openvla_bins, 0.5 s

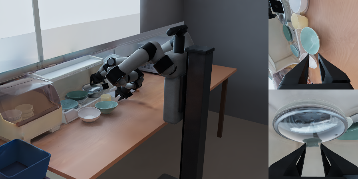R -300 -44 2310, -52 55 66, -64 26 -72, 41. L -104 54 1984, -51 57 64, 63 76 -17, 26. Base. Camera 858, 0 -94 -34

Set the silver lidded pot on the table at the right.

129 124 133 130 130 129 118 128 128 128 128 128 128 78 128 128 128
